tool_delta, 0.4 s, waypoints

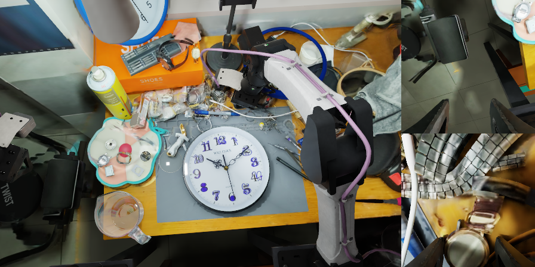R 118 746 320, -18 98 -1, 30 6 95, 43. L -386 572 94, 0 100 -1, 96 0 -27, 35. Camera 760, 0 96 28, 100 0 0

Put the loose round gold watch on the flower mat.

R501499499500500500485 L500500500500500502501
